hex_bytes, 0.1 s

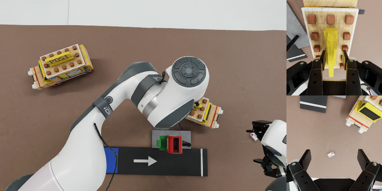R 355 586 -65, 0 100 0, -15 0 99, 87. L 189 690 88, 26 96 -5, 33 -4 94, 36. Camera 878, 2 99 15, 100 -2 0

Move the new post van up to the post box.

8008008008008008000007FC7FD801800800800959
